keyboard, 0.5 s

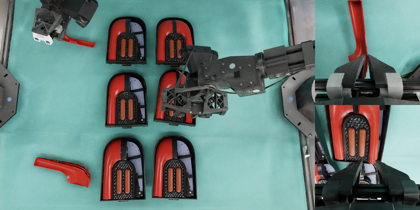R 85 706 144, -8 99 -14, 100 7 -5, 25. L -268 739 373, -7 97 -24, -27 -25 -93, 4. Camera 791, 1 97 23, 100 -1 0

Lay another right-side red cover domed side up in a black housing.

R> f1 x1 L> x4
